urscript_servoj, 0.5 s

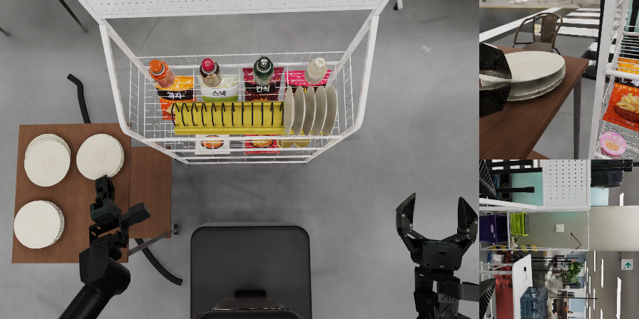R joints 85 -25 -43 -152 -48 -15 -10, 319 -410 365, 100 -10 -1, -10 -100 0, 94. L joints 45 52 -4 -127 -32 51 -3, 361 461 41, 76 30 -57, -53 -22 -82, 4. Camera 313 -10 1097, 10 3 -99, -1 -100 -4
servoj([1.4812, -0.4439, -0.7518, -2.6454, -0.8297, -0.2617, -0.1831]) # right
rq_move(0) # right
servoj([0.7793, 0.9109, -0.0719, -2.2195, -0.5532, 0.8817, -0.0596]) # left
rq_move(244) # left

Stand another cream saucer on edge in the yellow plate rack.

servoj([1.1893, 0.9026, 0.0614, -2.6350, -0.7066, 1.0773, -0.0589]) # left
rq_move(255) # left
